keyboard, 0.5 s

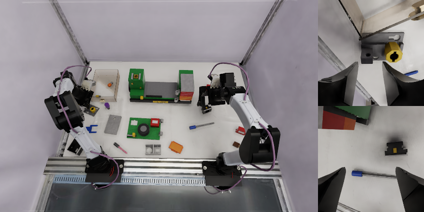R 254 818 490, -32 82 47, 94 24 24, 89. L -450 904 526, 12 97 21, 91 -2 -41, 43. Camera 956, 0 87 50, 100 1 0

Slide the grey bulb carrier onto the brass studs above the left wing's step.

L> d1 f15 w2 x1
